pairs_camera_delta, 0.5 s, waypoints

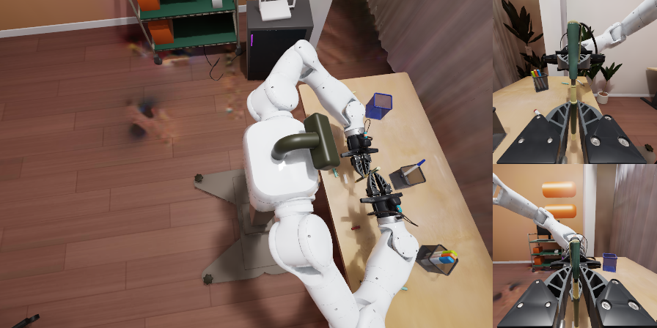R 468 40 893, -15 -93 34, 99 -14 7, 11. L 465 41 954, 15 98 -15, -99 14 -6, 11. Camera 1060, 0 -33 -94

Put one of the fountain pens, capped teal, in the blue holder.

R: position x=+0 y=+9 z=+26 rotation rx=+0.0 ry=-0.1 rz=+0.1 grip=-11 | L: position x=+0 y=+0 z=+0 rotation rx=+0.0 ry=-0.1 rz=+0.1 grip=-11
